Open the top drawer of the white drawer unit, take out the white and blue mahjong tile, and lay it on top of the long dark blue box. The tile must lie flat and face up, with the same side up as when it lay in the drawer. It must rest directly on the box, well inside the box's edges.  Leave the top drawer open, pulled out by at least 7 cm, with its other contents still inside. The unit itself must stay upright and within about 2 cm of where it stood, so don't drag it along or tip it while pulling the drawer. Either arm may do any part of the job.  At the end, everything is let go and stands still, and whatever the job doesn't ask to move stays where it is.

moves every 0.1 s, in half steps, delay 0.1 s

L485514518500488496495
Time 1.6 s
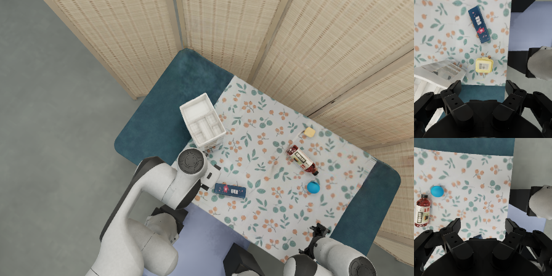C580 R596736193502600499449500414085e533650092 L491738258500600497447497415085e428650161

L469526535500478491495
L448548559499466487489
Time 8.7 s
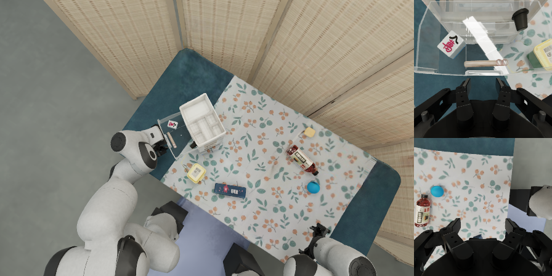C580 R596736193502600499449500414085e533650092 L448778292526596513545500410049e440643196

L482438487495470512505
L494422497500456509500
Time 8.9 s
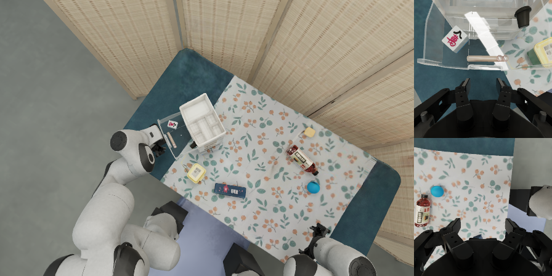C580 R596736193502600499449500414085e533650092 L446772292521597514554500416054e439643189

L504422507501448506500
L526454529503446505500
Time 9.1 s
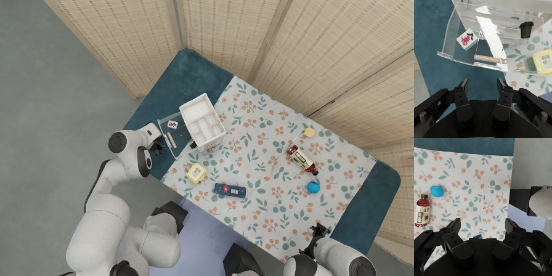C580 R596736193502600499449500414085e533650092 L446764292517597518569502428054e440643182

L538480547503444505500
L545506560503446505500
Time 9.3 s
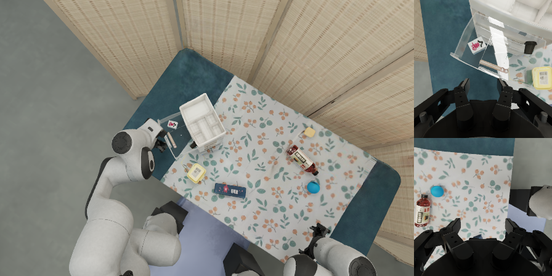C580 R596736193502600499449500414085e533650092 L450761297512597522583503444054e442643183

L542512563503450505500
L533508555503458505500
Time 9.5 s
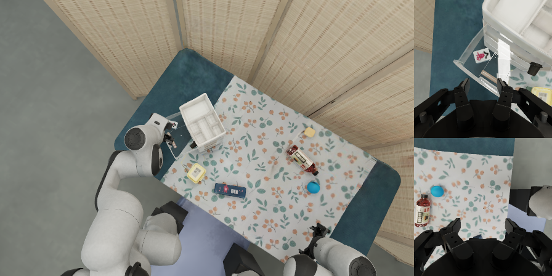C580 R596736193502600499449500414085e533650092 L455762303507597524592504460054e446642189

L528506546505464504500
L519504530504474503500
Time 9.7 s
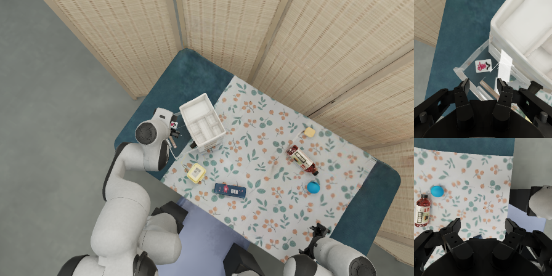C580 R596736193502600499449500414085e533650092 L458763308502597526596505473054e448642194

L514504522502482503500
L504500511501490502500
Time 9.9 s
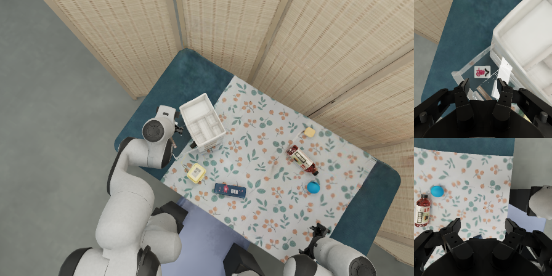C580 R596736193502600499449500414085e533650092 L460764310500596527598506479054e449642196

L500500504
hold
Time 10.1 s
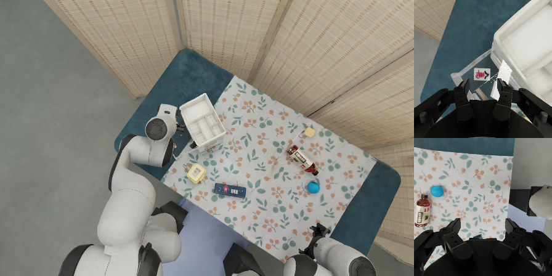C580 R596736193502600499449500414085e533650092 L460764311499596527598506480054e449643197

hold
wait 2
L497522504
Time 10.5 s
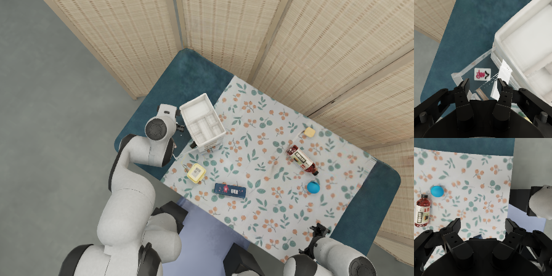C580 R596736193502600499449500414085e533650092 L460764311499596527598506481054e449643197

L496544509
L497558515
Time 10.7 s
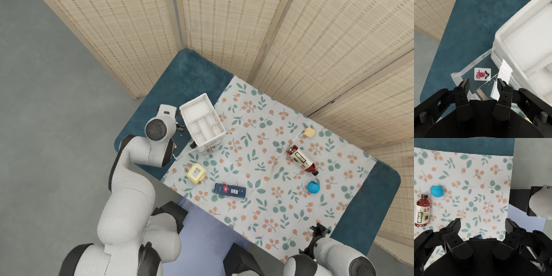C580 R596736193502600499449500414085e533650092 L460767311499596527598506480054e449643201

L499550519
L500532516
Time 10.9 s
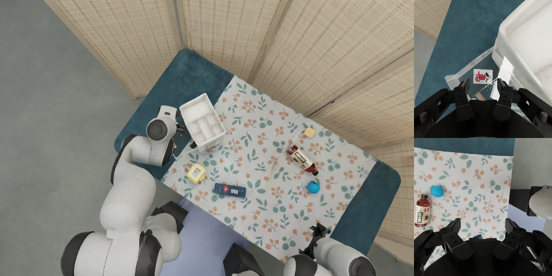C580 R596736193502600499449500414085e533650092 L460773313499596527598506480054e449644206

L499524510
L499520507
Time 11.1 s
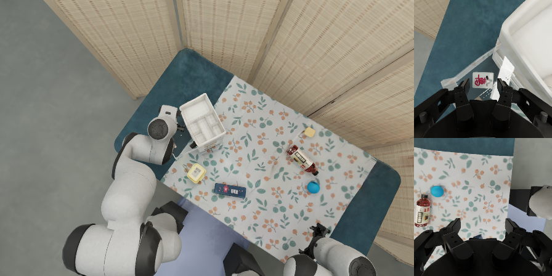C580 R596736193502600499449500414085e533650092 L459776314499596527598506481054e449645210

L501514506
L500504504500500500471
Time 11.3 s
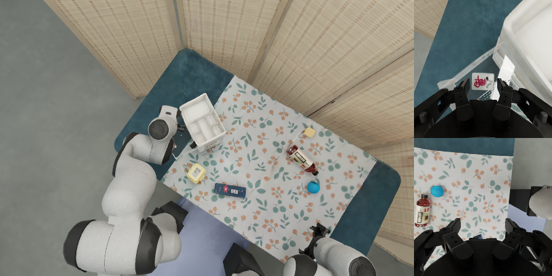C580 R596736193502600499449500414085e533650092 L460777314499596527598506481054e448645211

L499500503500500500471
L499502498498500501475
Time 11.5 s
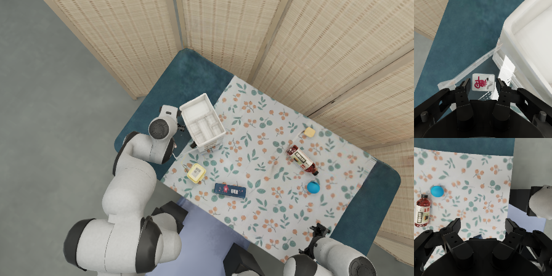C580 R596736193502600499449500414085e533650092 L460777315499596527598506481041e448645211

L499504498498500501484
L499504498498500501484
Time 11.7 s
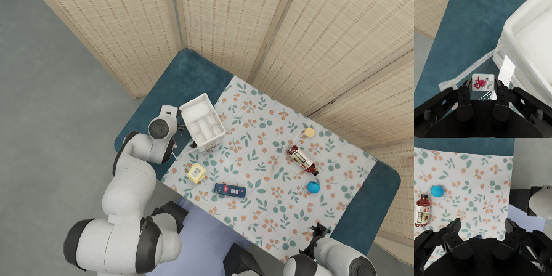C580 R596736193502600499449500414085e533650092 L460777315499596527598506480041e448645211

L499504498500500500484
hold
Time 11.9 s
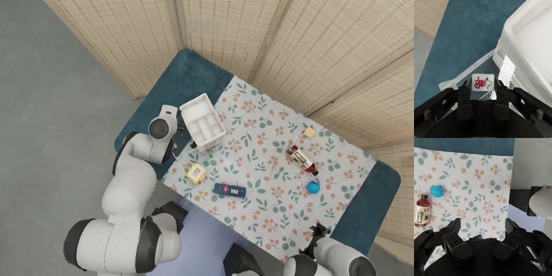C580 R596736193502600499449500414085e533650092 L459777315499596527598507481041e448645211

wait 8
L500474491
L500446484
L502412476
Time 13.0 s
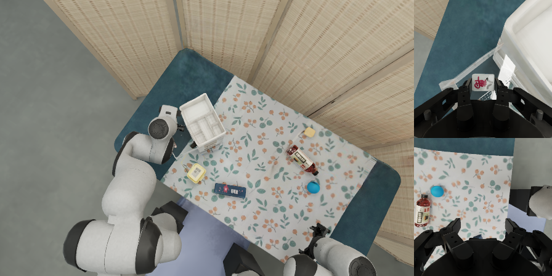C580 R596736193502600499449500414085e533650092 L459774313499596527598507481041e449644206

L506398474
L521420452
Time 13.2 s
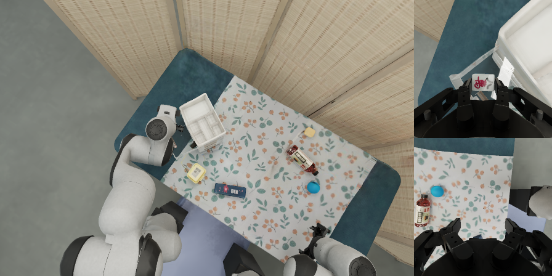C580 R596736193502600499449500414085e533650092 L460763310499596527598507481041e449643197

L536438434
L558470408
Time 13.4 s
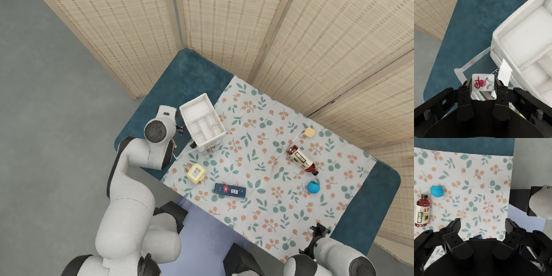C580 R596736193502600499449500414085e533650092 L463758304499596527598507480041e449642186

L569488395502496499490
L574502387
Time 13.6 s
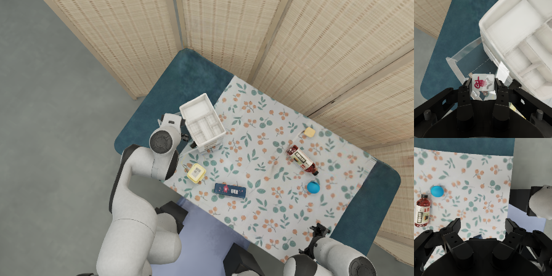C580 R596736193502600499449500414085e533650092 L470757293499596526598507481041e449644175

L575500392
L575498396502498499490
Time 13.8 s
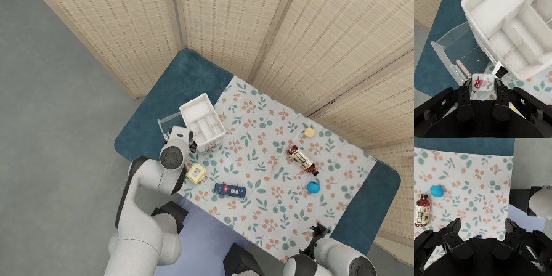C580 R596736193502600499449500414085e533650092 L477758282498596527598507482041e448646165

L577502395
L584514400502496499490
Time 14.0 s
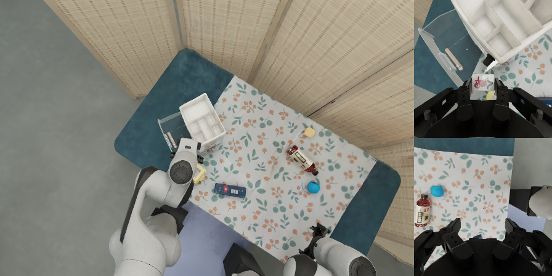C580 R596736193502600499449500414085e533650092 L485758271498596527598507482041e446649156

L588522407
L596536421
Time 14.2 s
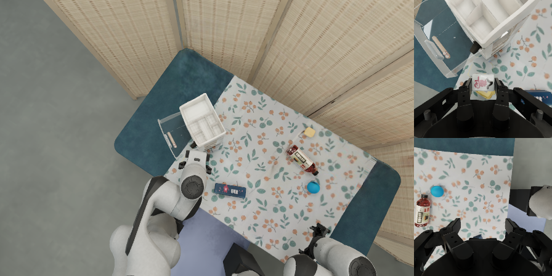C580 R596736193502600499449500414085e533650092 L494761261498596527598507483041e443652151

L598544429
L602552436502498499490
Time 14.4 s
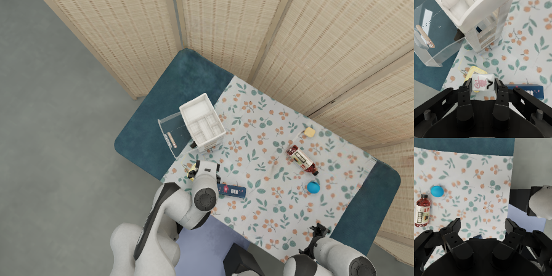C580 R596736193502600499449500414085e533650092 L503766253498596527598507484041e444651153

L603554438
L599554443
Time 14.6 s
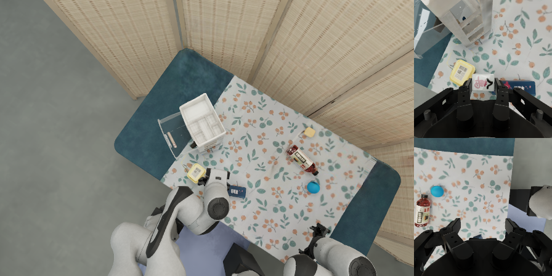C580 R596736193502600499449500414085e533650092 L514772246498596527598507484041e449649158

L592556447500498500490
L567558460
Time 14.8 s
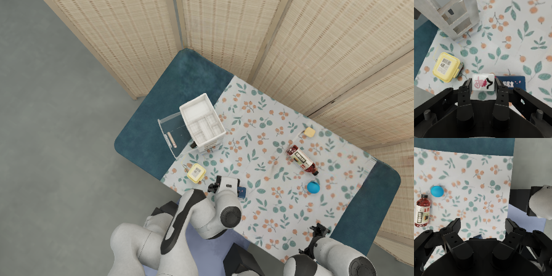C580 R596736193502600499449500414085e533650092 L523778240497596527599507484041e455647163

L551560469
L530550483
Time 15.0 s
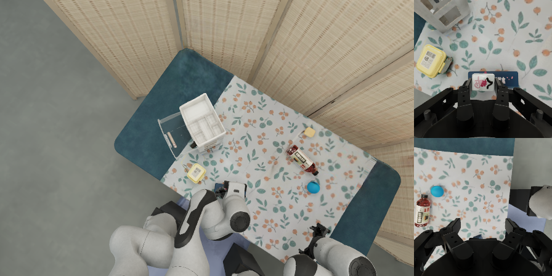C580 R596736193502600499449500414085e533650092 L528784236497596526599507485041e462646169

L523540487
L515522494
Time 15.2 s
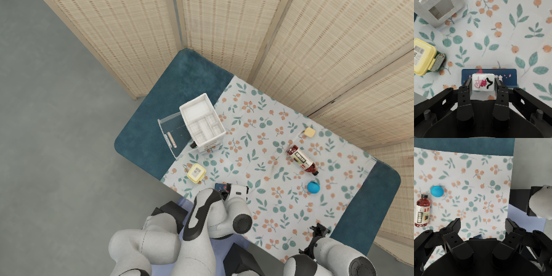C580 R596736193502600499449500414085e533650092 L530788234497596526599507485041e466646173

L511516496
L506506499
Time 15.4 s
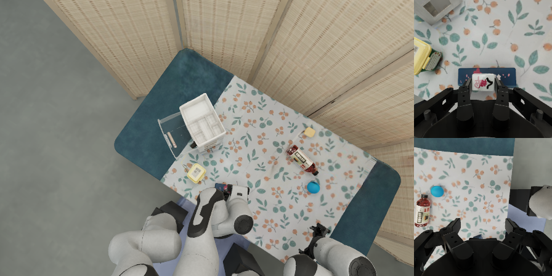C580 R596736193502600499449500414085e533650092 L531790233497596527599507485041e468647174

L504500503
L502498503
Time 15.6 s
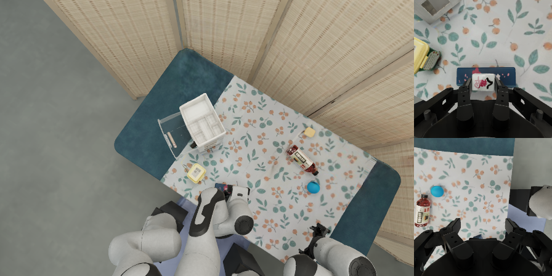C580 R596736193502600499449500414085e533650092 L531791233497596527599507485041e469647174

L503498501
hold
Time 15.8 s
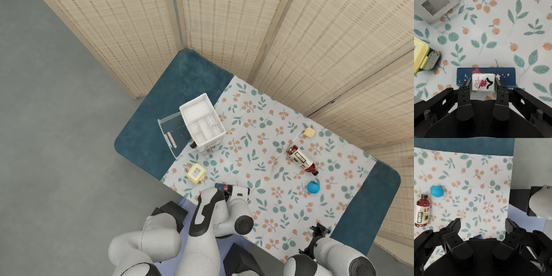C580 R596736193502600499449500414085e533650092 L531790233497596527599507485041e469647174

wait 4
L499506503
L498514501
L500524504
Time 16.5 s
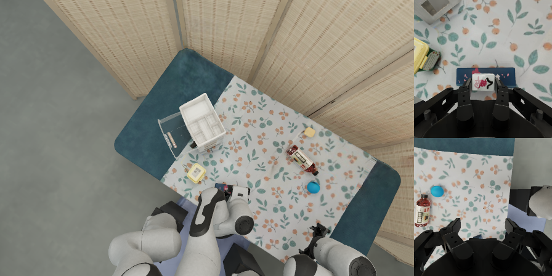C580 R596736193502600499449500414085e533650092 L531792234497596527599507485041e470647175

L504528503
L504530503
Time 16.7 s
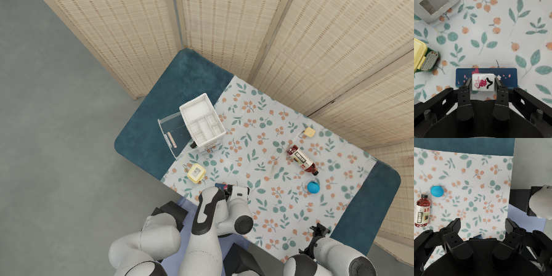C580 R596736193502600499449500414085e533650092 L531794234497596527599507485041e473648176

L503528501
L503522501
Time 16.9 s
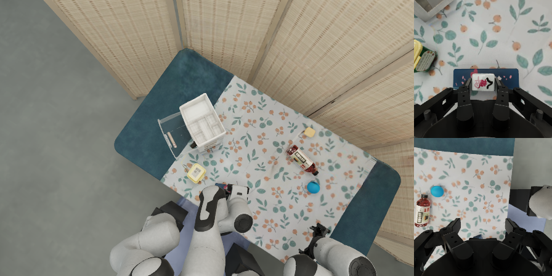C580 R596736193502600499449500414085e533650092 L531797234497596527599507485041e476649177

L503516501
L503512501
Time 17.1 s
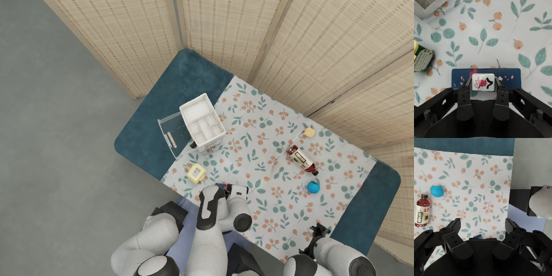C580 R596736193502600499449500414085e533650092 L531799234497596527599507485041e479650178

L502512499
L501506502
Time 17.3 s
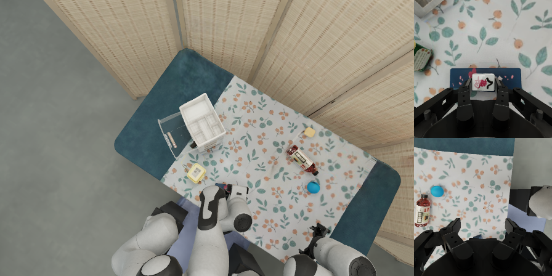C580 R596736193502600499449500414085e533650092 L531800234497596527599507485041e480650178

hold
hold
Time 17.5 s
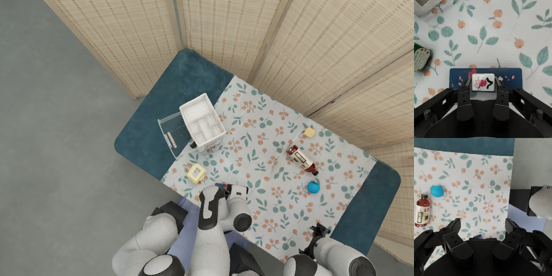C580 R596736193502600499449500414085e533650092 L531801234497596527599507485041e480650178

hold
L501498502501500497522
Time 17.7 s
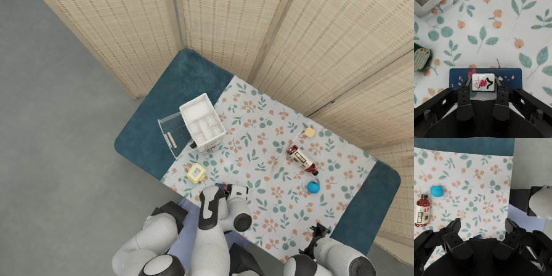C580 R596736193502600499449500414085e533650092 L531801234497596527599507485041e480650178

L501498502502500499522
L498498501500500500522
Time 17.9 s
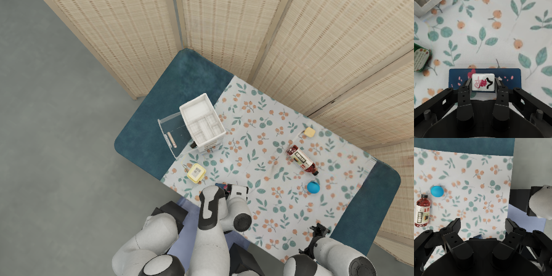C580 R596736193502600499449500414085e533650092 L531800234498596527599506485050e480650178

L500498500500500500513
L502496499500500500505
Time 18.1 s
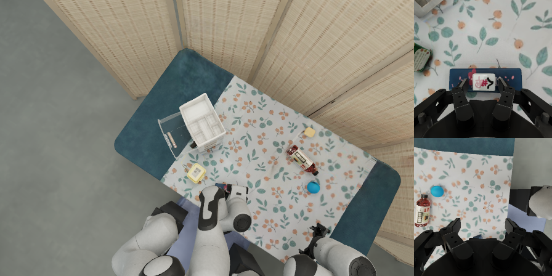C580 R596736193502600499449500414085e533650092 L531800234498596528599507485063e480650177

L501496497
L498490497
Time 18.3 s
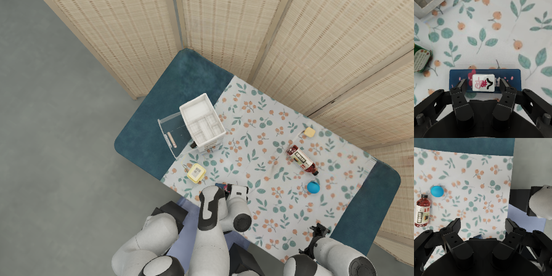C580 R596736193502600499449500414085e533650092 L532800234497596528599507485063e480650177

L500484500
L499476498
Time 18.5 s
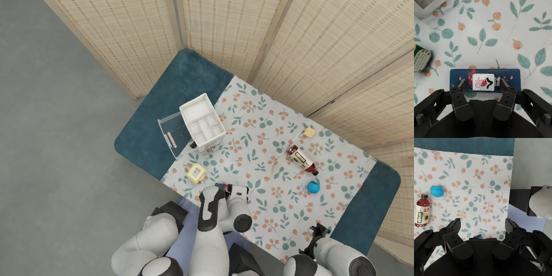C580 R596736193502600499449500414085e533650092 L532798234498596528599507485063e478650177

L499472498
L497468499
